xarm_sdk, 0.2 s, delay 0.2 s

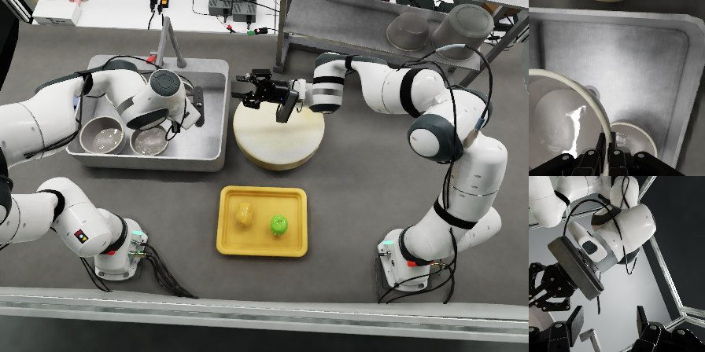R 420 103 381, -16 92 36, 36 -28 89, 60. L 378 318 238, 26 18 -95, -95 -11 -28, 8. Camera -190 7 1220, 35 0 -94, 4 -100 1
right.set_servo_cartesian([419.6, 103.5, 381.3, 68.1, -16.8, -163.4])
right.set_gripper_position(575)
left.set_servo_cartesian([378.1, 317.7, 238.5, -163.7, 8.3, -81.2])
left.set_gripper_position(73)

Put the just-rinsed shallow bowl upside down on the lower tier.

right.set_servo_cartesian([419.3, 103.6, 381.2, 68.1, -16.9, -163.4])
right.set_gripper_position(577)
left.set_servo_cartesian([359.5, 298.5, 236.8, -148.6, 26.1, -81.7])
left.set_gripper_position(2)
